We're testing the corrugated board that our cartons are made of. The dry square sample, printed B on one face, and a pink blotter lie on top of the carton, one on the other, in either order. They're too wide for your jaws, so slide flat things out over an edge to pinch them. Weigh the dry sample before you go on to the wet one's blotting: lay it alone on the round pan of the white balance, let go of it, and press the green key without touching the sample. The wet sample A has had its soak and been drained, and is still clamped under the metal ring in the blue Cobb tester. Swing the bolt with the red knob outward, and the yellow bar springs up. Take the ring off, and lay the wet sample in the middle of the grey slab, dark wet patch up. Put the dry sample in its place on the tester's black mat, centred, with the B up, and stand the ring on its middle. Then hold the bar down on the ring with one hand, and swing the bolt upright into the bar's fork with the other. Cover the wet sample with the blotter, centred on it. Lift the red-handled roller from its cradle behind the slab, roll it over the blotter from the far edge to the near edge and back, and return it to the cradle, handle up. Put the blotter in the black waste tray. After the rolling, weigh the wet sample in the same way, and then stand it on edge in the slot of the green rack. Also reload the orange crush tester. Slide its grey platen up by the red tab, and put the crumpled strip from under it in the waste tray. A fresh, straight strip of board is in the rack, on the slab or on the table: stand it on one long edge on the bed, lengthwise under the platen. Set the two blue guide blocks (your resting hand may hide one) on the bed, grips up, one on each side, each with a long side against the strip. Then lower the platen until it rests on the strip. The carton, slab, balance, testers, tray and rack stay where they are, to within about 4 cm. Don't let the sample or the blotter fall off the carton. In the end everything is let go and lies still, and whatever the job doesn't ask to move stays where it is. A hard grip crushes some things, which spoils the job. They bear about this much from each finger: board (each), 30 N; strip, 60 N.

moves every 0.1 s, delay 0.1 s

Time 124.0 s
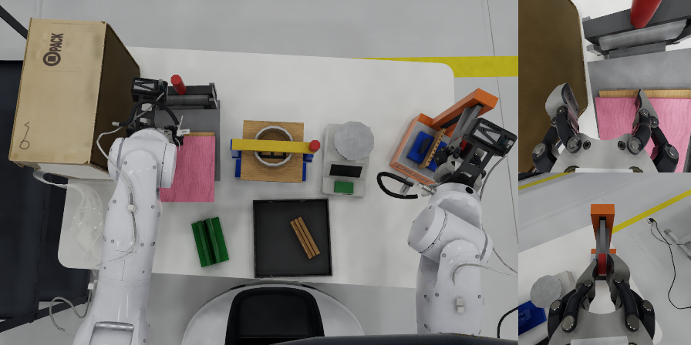C581 R600685296542551575587501450013e575671172 L442714312488585551598518492097e439665203

R501514500 L500475490504504504500
R501529500 L501481481507507507500
R501539499 L502490471508509509460
R501541499 L502490471509510510460
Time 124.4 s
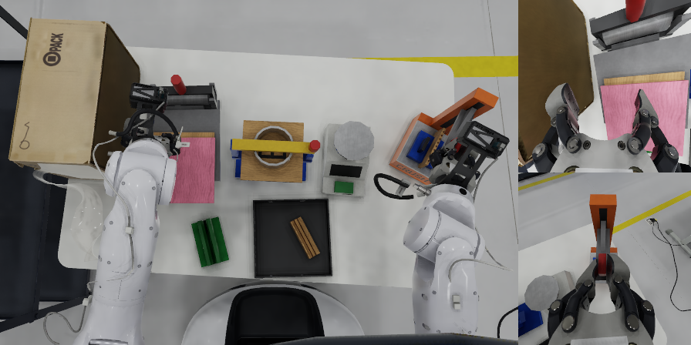C581 R600692296542550576587501451013e575671170 L442706307486581557596526487091e436667196

R501529499 L502493479507508507460
R501528498 L503495480507509507462
R501533499 L502495478509510509474
R501530499 L504499474510511511487
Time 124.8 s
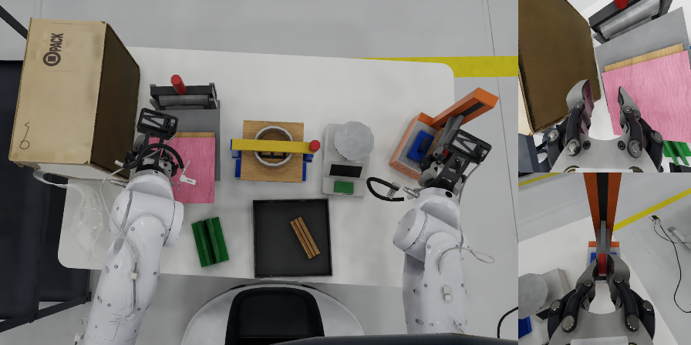C581 R600703296542550576587501451013e573671169 L443703298484572567590539479035e430669182

R501521499 L504499476510512511500
R501516499 L505501476509512511500
R501515499 L504501478510511511500
R501510499 L505503478510512511500
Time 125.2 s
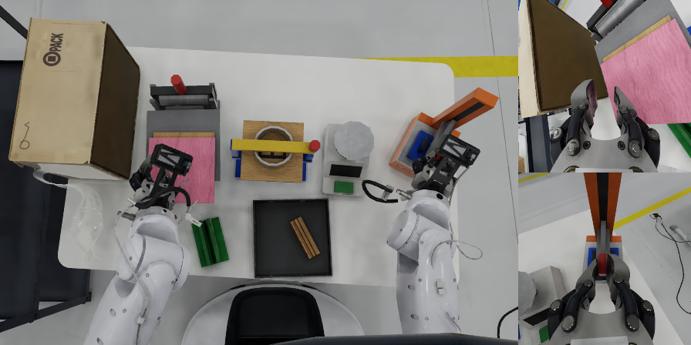C581 R600711296542550576587501451013e572671170 L444702290485559580578557473028e421666168

R501506499 L505504478509512511500
R501504499 L505504479509511511500
R501504499 L505504480509511511500
R501504499499501500519 L504505480509512511500
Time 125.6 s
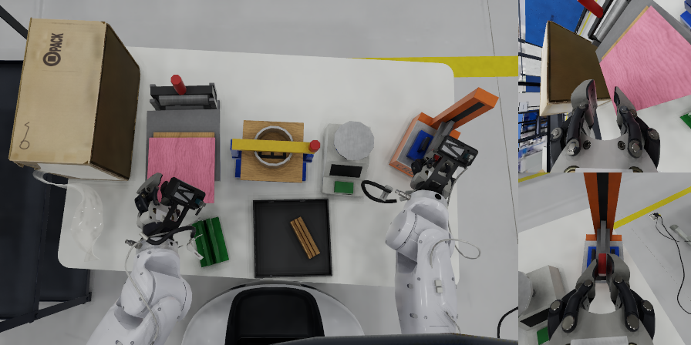C581 R600712296542550576587501451013e572671170 L446702282491544589563572471028e414661158

R501504499499501500519 L503507480509512511500
R501503499499500500516 L503508481509511511500
L504508482509511511500
L504508483509511511500
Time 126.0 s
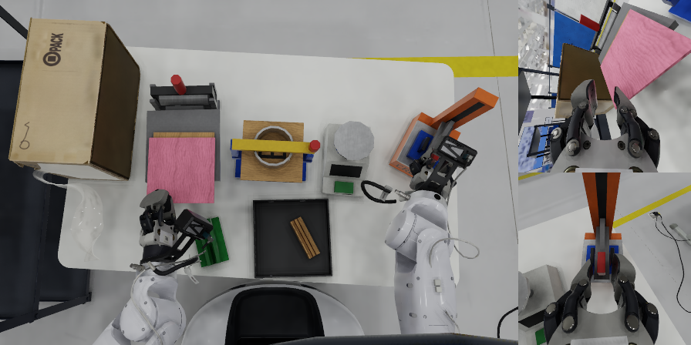C581 R600713296543551575587501450031e572671170 L449703275500530595545585473028e408655154

L503509484509511511500
R494491489 L503510487508511511500
R488483478 L502510489508510510500
R486486478 L501507492506507507500
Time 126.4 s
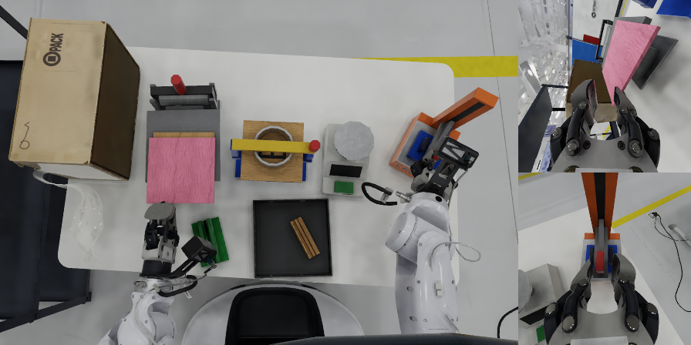C581 R599710293543550575587500450031e572671167 L451706269512518598528594480028e405653152

R491488475502495500500 L501508494505506507500
R494486470504490499500 L503507495507508508500
R498488469503490498500 L502508496506507507500
R502492470502490498500 L501509498506507507500
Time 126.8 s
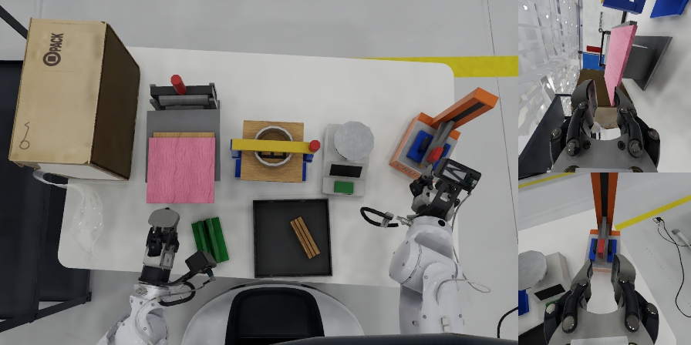C581 R596704284536547580591502458031e574668155 L452708267520511597516598486028e405653153

R502493475503490498500 L502508500506507507500
R504494477503492498500 L501509501505505506500
R503496481502493499500 L501506501504504504500
R502498488501496499500 L500504501502502502500
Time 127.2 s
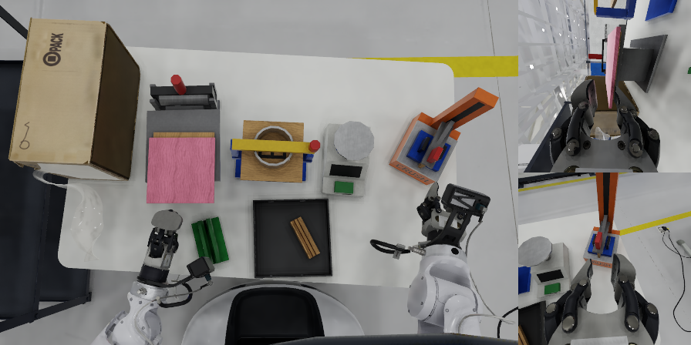C581 R596701275526542587595502470031e579663142 L453711266528505596506600493028e406654155

R503500491501497499500 L500504502502502502500
R503500492502496500500 L502504502503503502500
R505500491501496499500 L501504502502502503500
R504500491501496499500 L500504502502502503500
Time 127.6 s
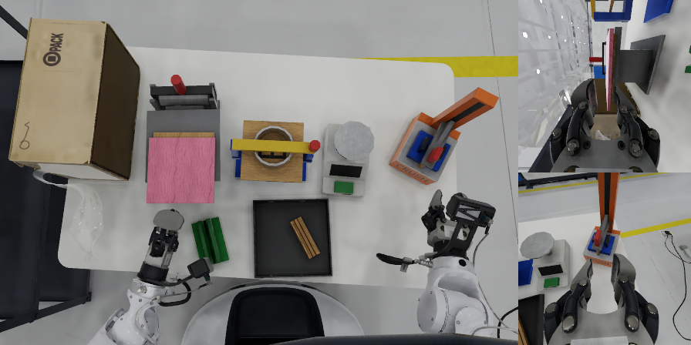C581 R597700272522540589597502475031e582660138 L454713267531503595502600496028e407656157

R503499492501496499500 L500503503502502502500
R504500492501496499500 L500504503502502502500
R503500493501497500500 L501503502502502502500
R502501495 L501502501
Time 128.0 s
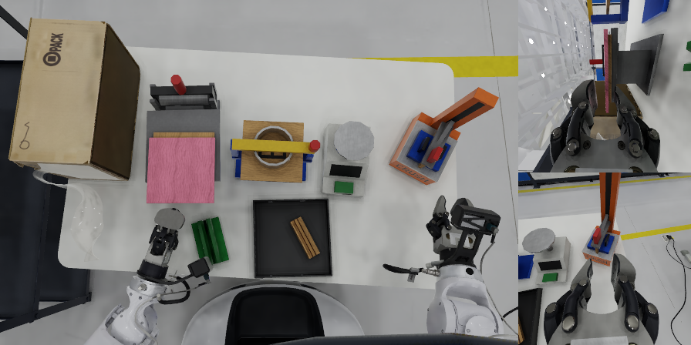C581 R599700269517539591598501481031e584657135 L454714268534502594499600498028e408657158

R500501498
hold
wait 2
L502499507
L504500513
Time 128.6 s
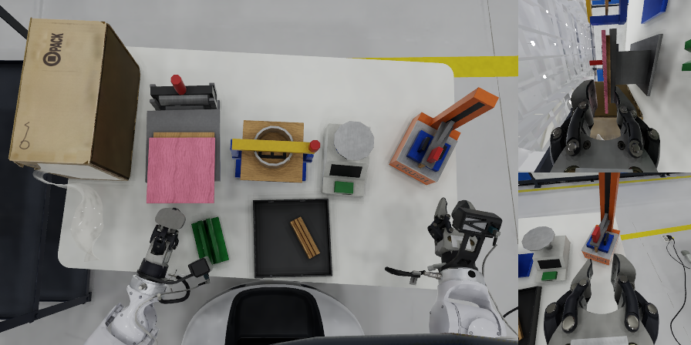C581 R599700268517539591598501481031e585656134 L454714268535502594498600499028e408657159

L504500517500501499500
L504500516
L502500510500500500477
L501500503500500500477
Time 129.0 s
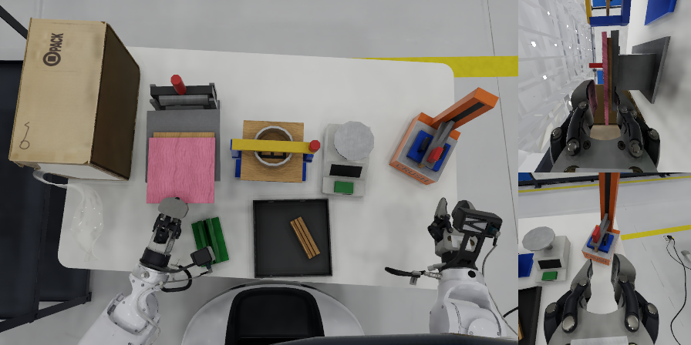C581 R599700268517539591598501481031e585656134 L456714274536501593499600499023e409659163

L500502500499500500487
hold
hold
hold
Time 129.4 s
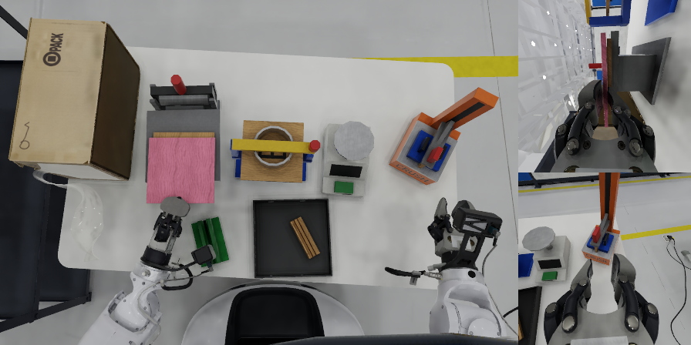C581 R599700268517539591598501481031e585656134 L456714274536501593499600499006e409659163

L498495494
L496489488
L500490481
L506493478
L512497472
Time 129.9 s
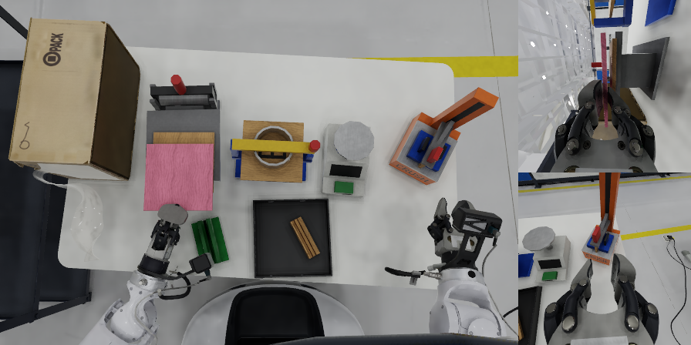C581 R599700268517539591598501481031e585656134 L456712269536502593499600498006e407656159

L513497468
L514497467
L517495468499500500500
L519493469498500500500
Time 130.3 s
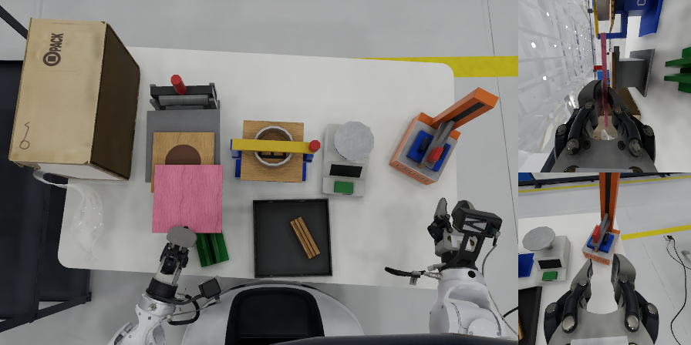C581 R599700268517539591598501481031e585656134 L462711257536503593498600498006e407654152

L520492469497501500500
L512494481
L515491485495500500500
L521486484491500502500
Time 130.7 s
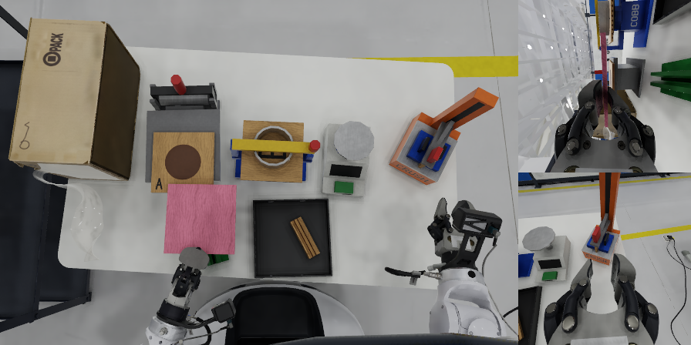C581 R599700268517539591598501481031e585656134 L468709247537507593497600493006e407650146

L528480479490502501500
L517485488495501500500e489490501
L520490491495501500500e494497505
L528494490492501501500
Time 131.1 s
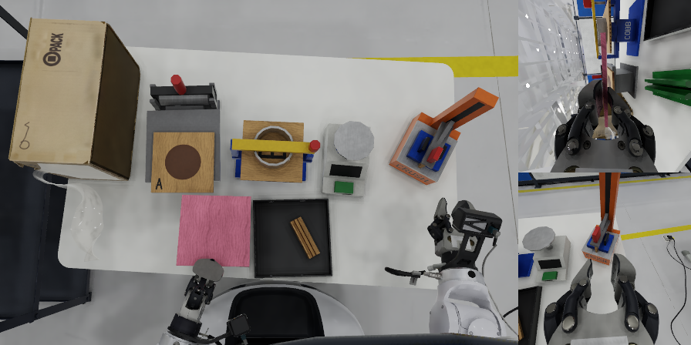C581 R599700268517539591598501481031e585656134 L477705241537519591495598482006e404647143

L536490487491502500500
L535498491493501499500
L534506495496500499500e515519509
L534513497e517523515
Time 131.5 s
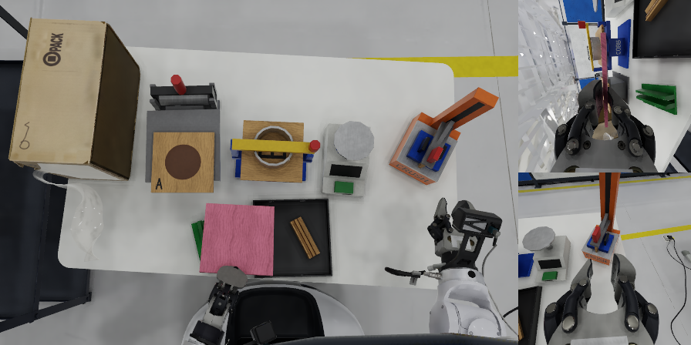C581 R599700268517539591598501481031e585656134 L490704237539529588493596471006e407649142

L522509497
L521512498500500499500
L524518501e518519515
L530522502501499498500e522523521
